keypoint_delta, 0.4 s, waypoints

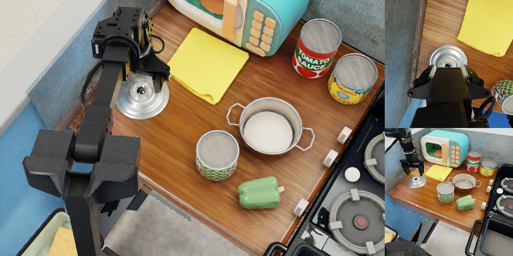R -82 788 436, 1 100 0, 96 -1 -29, 55. Camera 840, 0 91 41, 100 0 0

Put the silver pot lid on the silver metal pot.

R498502501495500496504499495
